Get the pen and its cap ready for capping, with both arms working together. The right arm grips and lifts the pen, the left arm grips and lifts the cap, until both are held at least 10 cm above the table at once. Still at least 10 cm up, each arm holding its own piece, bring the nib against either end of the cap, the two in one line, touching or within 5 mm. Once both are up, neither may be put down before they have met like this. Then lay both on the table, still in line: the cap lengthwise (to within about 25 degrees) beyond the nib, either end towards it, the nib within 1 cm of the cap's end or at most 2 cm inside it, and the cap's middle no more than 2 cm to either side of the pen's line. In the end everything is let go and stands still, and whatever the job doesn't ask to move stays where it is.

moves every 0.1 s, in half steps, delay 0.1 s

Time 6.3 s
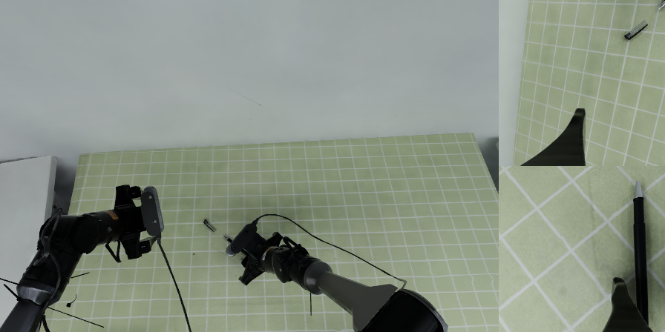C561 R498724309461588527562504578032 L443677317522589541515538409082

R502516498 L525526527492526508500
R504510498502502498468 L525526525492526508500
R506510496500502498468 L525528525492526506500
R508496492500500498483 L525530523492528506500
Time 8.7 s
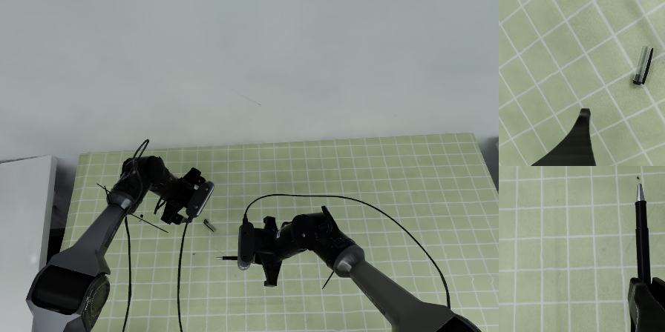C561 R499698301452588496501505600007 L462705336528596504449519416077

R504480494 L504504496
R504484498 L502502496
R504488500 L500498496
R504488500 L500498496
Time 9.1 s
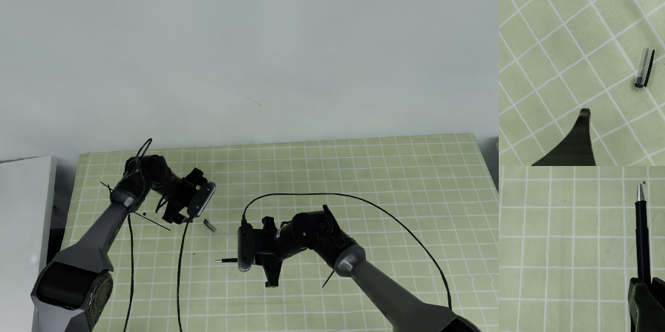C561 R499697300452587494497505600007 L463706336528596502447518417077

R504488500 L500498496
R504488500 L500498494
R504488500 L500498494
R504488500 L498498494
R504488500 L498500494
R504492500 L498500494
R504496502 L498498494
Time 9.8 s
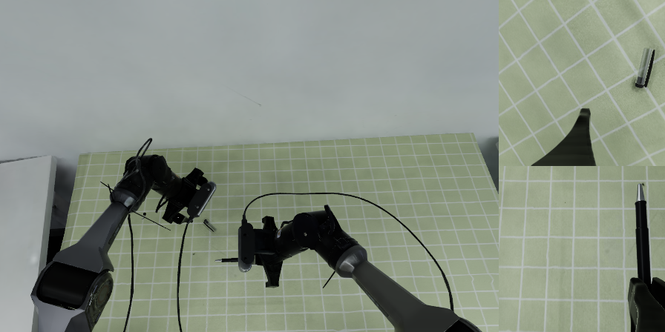C561 R499696300451587495497504600007 L463706336528596502447518417076

L498498494
L498500494
L498498494
L498498494
L509514486496502504473
L517528477492502506473
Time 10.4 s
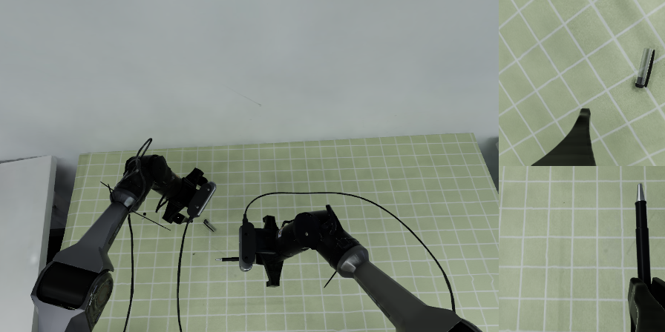C561 R499695300451587495498504600007 L463706336528596502446518417071

L523554469486504509468
L524574465479504511481
L513568471481502511490
L505562478486502509500
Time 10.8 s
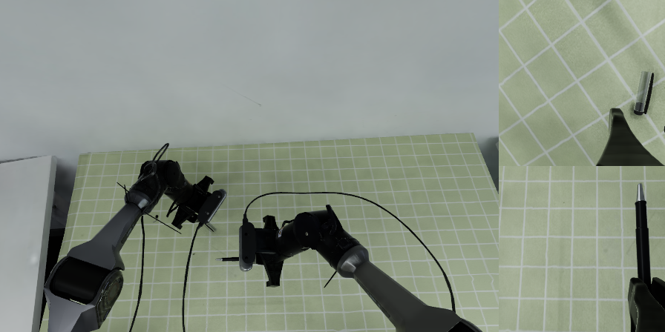C561 R499695300451587495498504600007 L469714332526596495443511418033

L503556482488502509500
L499546488492502508500
L498538492496500506500
L496522498
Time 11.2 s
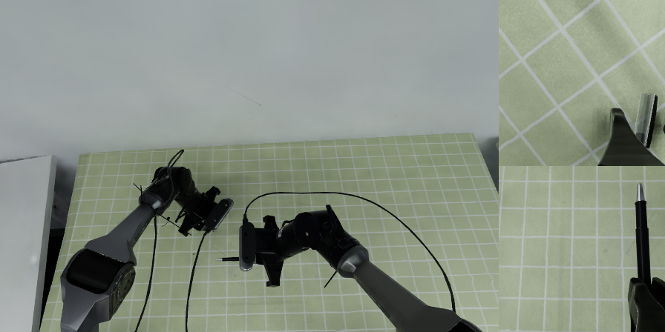C561 R499695300451587495498504600007 L470723329523597487441503419033

L496514500
L494512496500498504468
L492510494498500504468
L492510494498500504482
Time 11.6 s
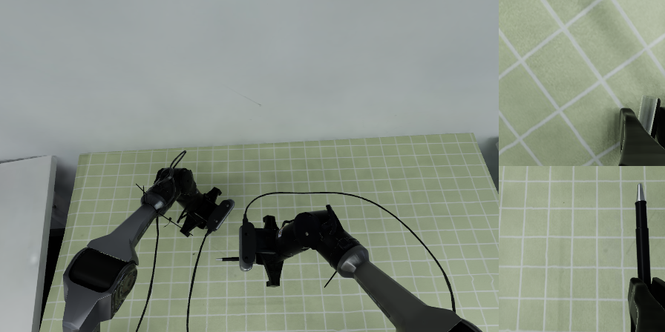C561 R499695300451587495498504600007 L471724329523597488441503419014

L492510496498498504491
L492510496500498504491
L492510496500498504491
L490494494
L488476489498494504491
L483452481498482504491
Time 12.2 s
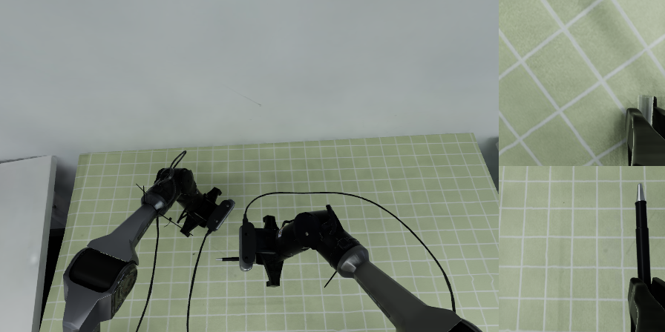C561 R499695300451587495498504600007 L471724329523597488442503419009

L477426471498470504492
L475430471498470504491
R496500508 L471434467498462504491
R489498518500498500493 L466442460496456504491
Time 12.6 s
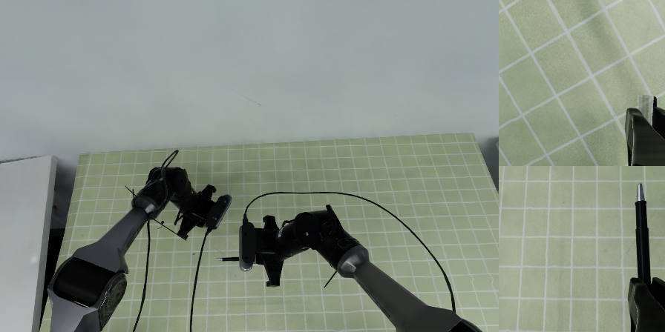C561 R499695300451587495498504600007 L470714326524597490453503412009

R483498529500492500493 L464446456494450504491
R478502537498488498493 L464446458496448504491
R478508537498484498493 L464450460498446504491
R478508535498482498493 L464454458498446504491
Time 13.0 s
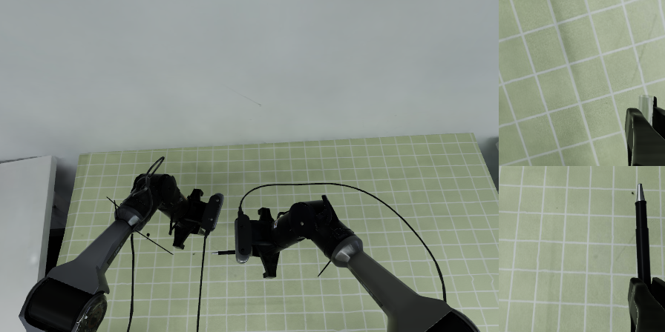C561 R496693304451587494493503600007 L466706318525597492476498403009

R485508523498488498493 L471470475500462504492
R487508521498488498493 L475474475500466504491
R487508521498490498493 L477476475502468502492
R487508523498490498493 L477476473502468502491
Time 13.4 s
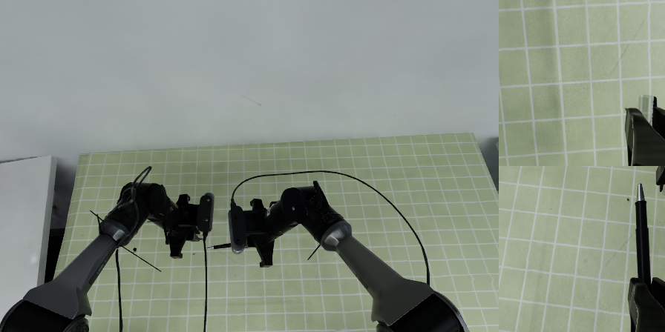C561 R494693309452587490486503599007 L464700313525597495497496400009

R489510518498492498493 L481480481502476502491
R491510514498494498493 L485484483502480502491
R493510512 L489486483502486502492
R493510512 L491486484502488502492
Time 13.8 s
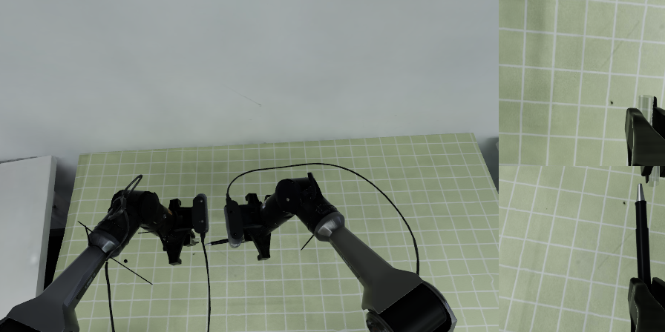C561 R492693311452587488482503598007 L462697309525597498509496401009

R493510512 L495486484502490502492
R493510512 L495488482502488504491
R496508510 L495488482502488504491
R496508508 L493490486502492504492
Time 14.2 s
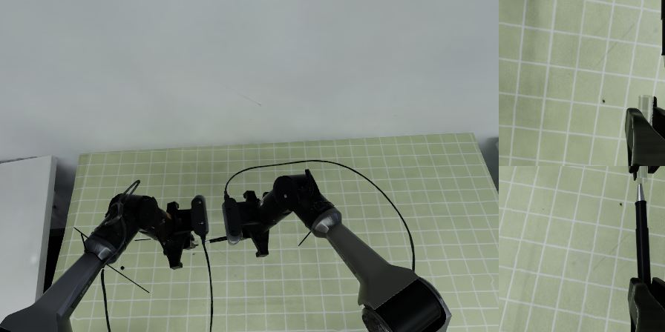C561 R491693313452587488481503598007 L462696307525597499515495401009

R498510506 L490494492502494502492
R498510504 L490496494
R498510504 L490498494
R498510504 L490498496
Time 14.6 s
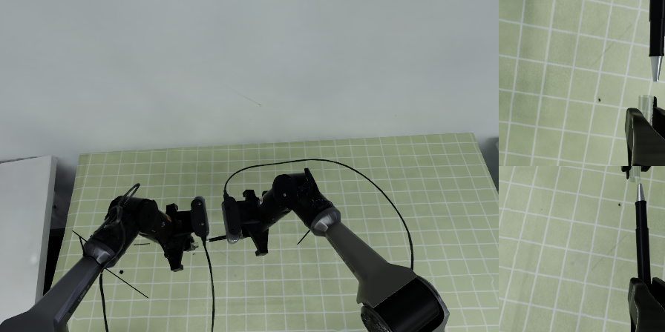C561 R491693313452587488481503598007 L462695306525597500517495402009

R498510504 L492498496
R498510502 L492498498
R500510502 L492496498
R500508502 L492498498
R500506502 L492498498
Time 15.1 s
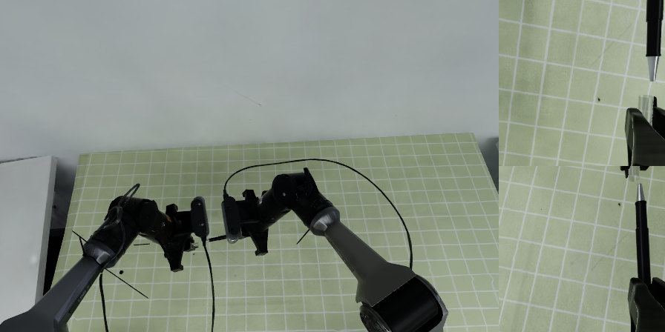C561 R491694313453587488481503598007 L462695306525597500517495402009

R500506502 L492498498
R500506502 L492496498
R498506502 L492496498
R498506502 L492498498
R500506500 L492498498
R500504500 L492498498
R500504500 L492498500
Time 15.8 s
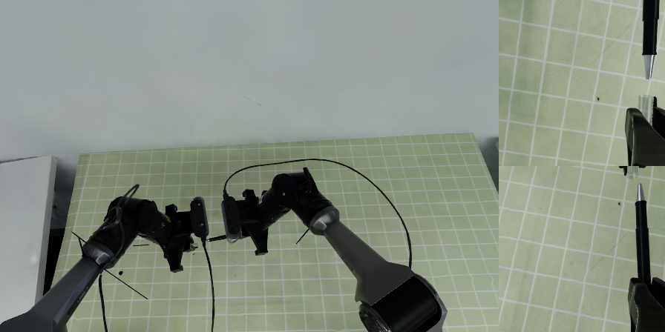C561 R491694314453587487481504598007 L462695306525597500517495402009

R500504500 L492498500
R500504500 L494498500
R500504500 L494498500
R500504500 L492498500
R500504500 L492498500
L494498500
L494498500
L492498500
L494498500
L494498500
L498496502
L502494504
L502492504
L506492506
L510492506
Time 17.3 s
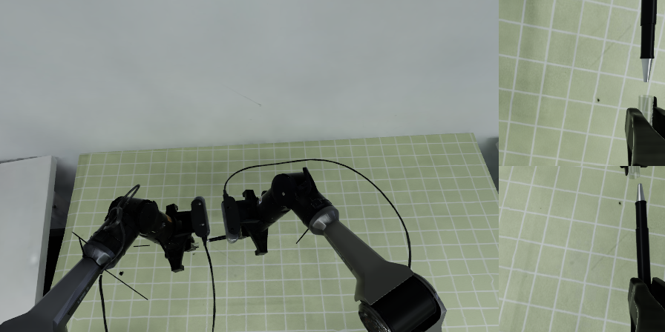C561 R491694314453587487481504598007 L463694306525597500518496402009

L508496506
L506498506
L504502504
hold
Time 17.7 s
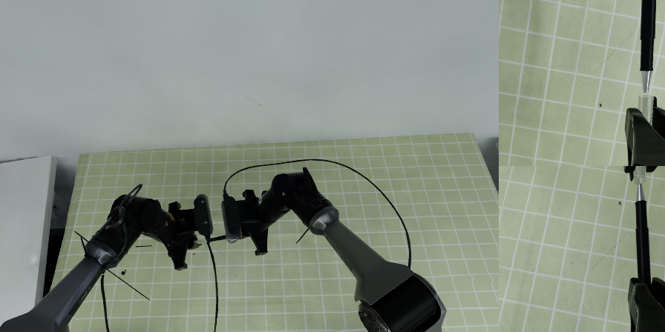C561 R491694314453587487481504598007 L465693307525597502518497402009

hold
L496502502
L496502502
L496502502
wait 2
R500524500 L496526500
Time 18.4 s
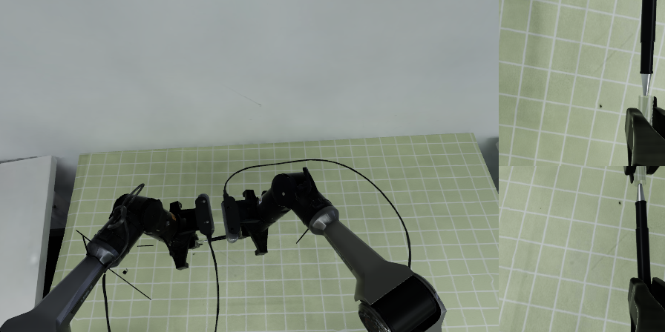C561 R491695314453587487481504598007 L465693307525597501518497402009

R502548500 L496550500
R502574498 L496576498
R500588500 L498590500
R498584504 L500588500
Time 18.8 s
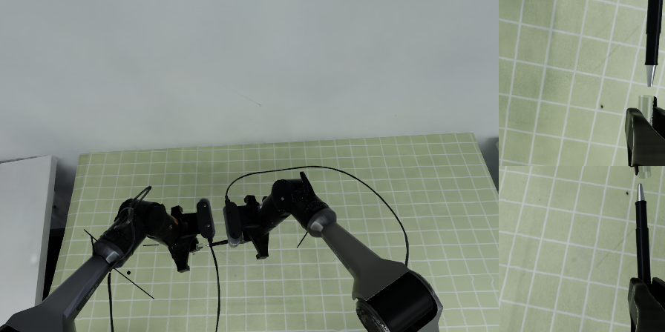C561 R492703313454588486481506598007 L464701306523597501519496402009

R496576506 L502580498
R496564506 L504568498
R496554506 L504556498
R498544504 L504546498
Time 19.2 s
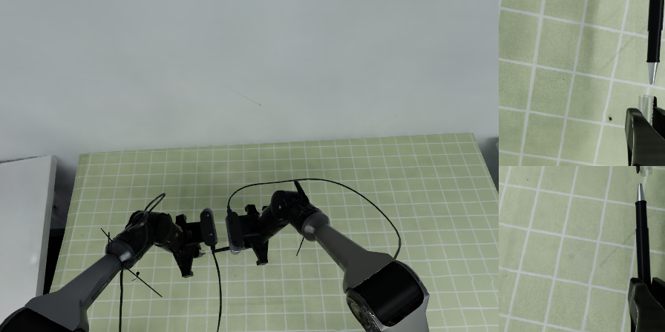C561 R492715312454588486481506598007 L464713306523597501518496402009

R498528504 L504532496
R498522502 L502526496
R498520502 L502524496
R498520502 L502524494
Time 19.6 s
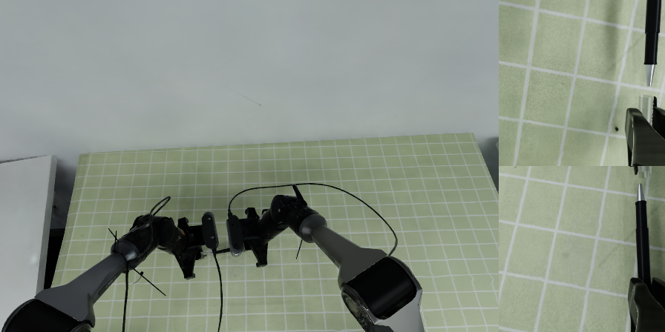C561 R491720313454588487481505598007 L464719307523597501518497402009

R500520502 L502524494
R500518502 L502522494
R500518502 L502520494
R498518502 L502522494
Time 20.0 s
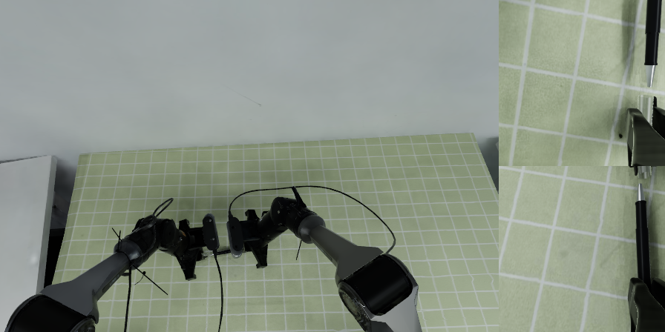C561 R491724313454588487481505598007 L464722307523597501518497402009

R500512500 L502516494
R500508500 L502512494
L500506494
L500506492
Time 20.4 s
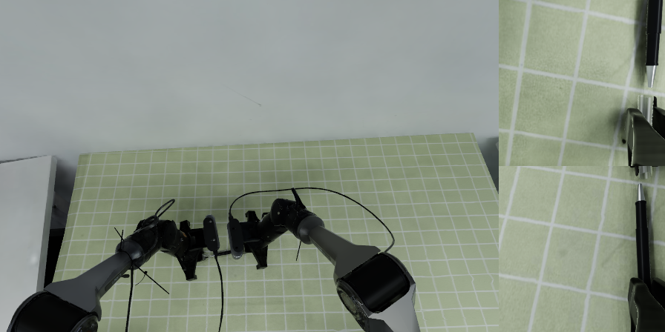C561 R492725313453588487481504598007 L464723307523597501518497402009

L500504492
L500504494
L502504494
L502504494
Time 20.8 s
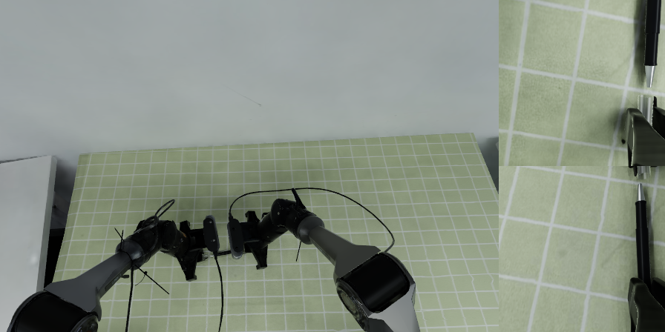C561 R491725313453587487481504598007 L464724307523597501518497402009

L502504494
L502504494
L502504494
L500502496
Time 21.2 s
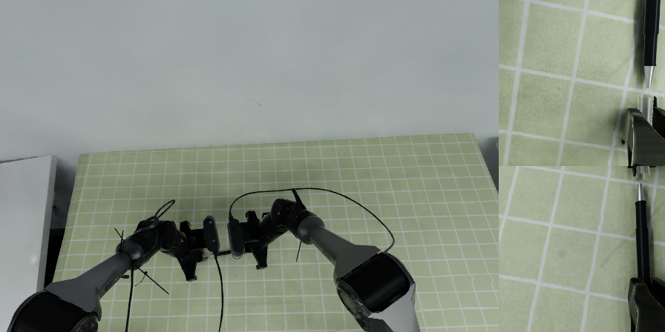C561 R491726313453587487481504598007 L464724306523597501518497402009

L500502496
L498502496
L498502496
L498502496
L498502496
L498502496
L498502496
L498502496
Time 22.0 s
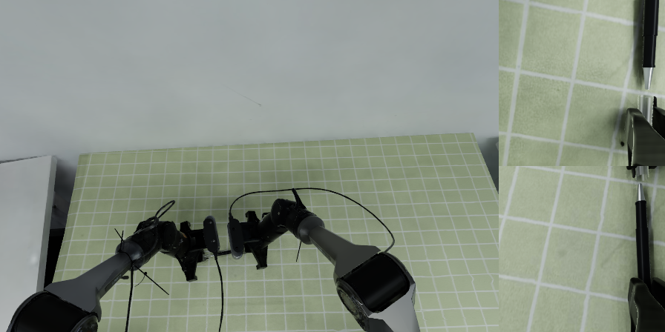C561 R491726313453587487481504598007 L464724306524597502518497402009

hold
hold
R500498500498498500525 L498502498500502500524
R500498500498498500525 L498502498500502500524
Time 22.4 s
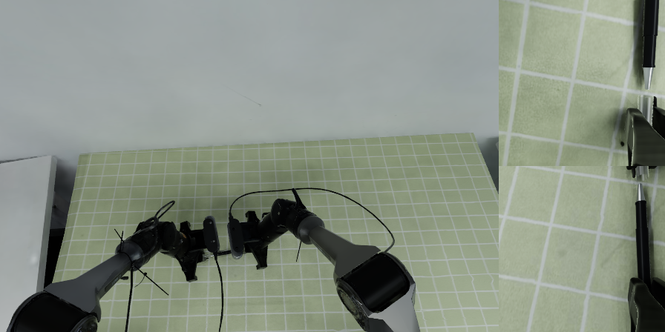C561 R491726313453587487481504598010 L464724306524597502518497402012

R500498502500498500518 L498502498500500500518
hold
L498502504
L498502504
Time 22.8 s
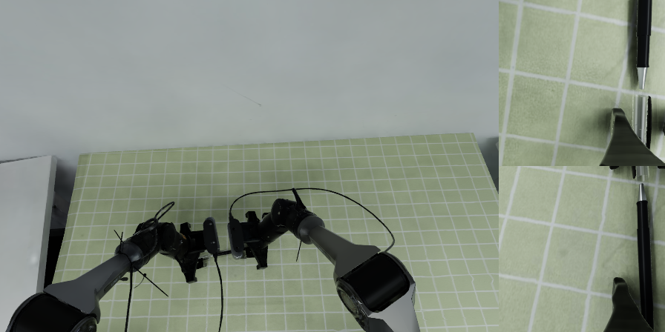C561 R492726313453587487481505598031 L465724306525597501518497402032

L498502504
R500488502 L498490504
R500476502 L496478504
R506450500 L490452502
R512424503 L484426503
R526408507 L472410503
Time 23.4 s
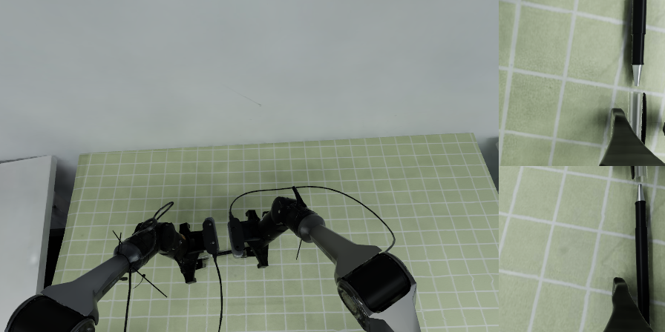C561 R492723313454587486480505598031 L464722304524597500517496402032

R538406510 L460406504
R546424508 L452420504
R548438508 L448432502
R532460503 L464454506
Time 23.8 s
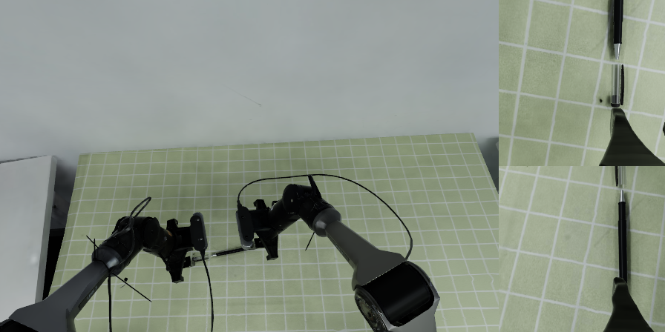C561 R498711315453587486480505598031 L459710303525597500519495402032

R514474501 L480468509
R502482498 L492478510
R498482498 L495480512
R498484498 L495480512
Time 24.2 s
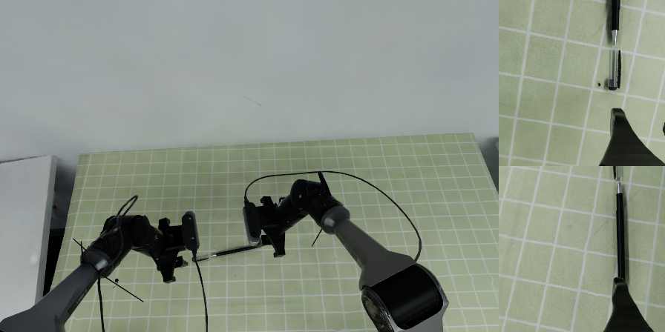C561 R501709316453587486481506598031 L456708302525597500519495402032

R498484498 L495480512
R498484498 L495480512
R498484498 L495480512
R498484498 L495480512
R498486498 L495484512
R498490500 L496490508
R498496498 L498494504
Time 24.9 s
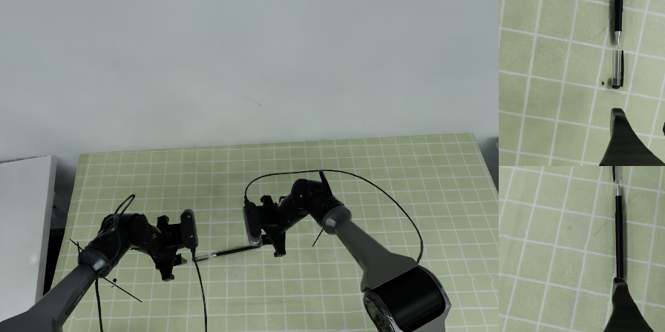C561 R501707316453587486480504598031 L455706304525597501518497402032

L500496502
hold
hold
hold
